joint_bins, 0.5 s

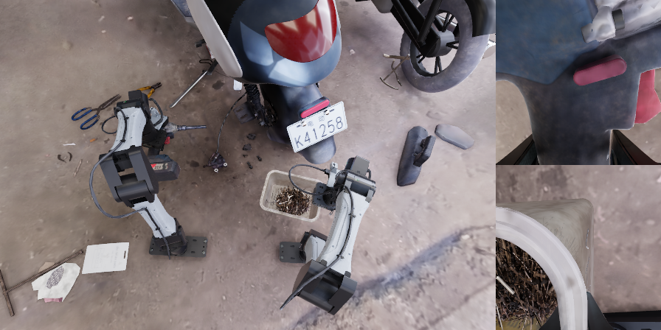R joints -24 54 51 -80 -16 -9, 150 -243 151, 22 21 -95, -20 -95 -25, 8. L joints 18 104 87 -67 -4 28, 341 351 132, 8 9 -99, -17 -98 -11, 47. Camera -138 -30 951, 45 3 -89, 5 -100 -1

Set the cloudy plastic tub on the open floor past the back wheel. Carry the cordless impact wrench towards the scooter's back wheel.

52 171 139 132 128 50 0 88 101 102 125 125 109 4
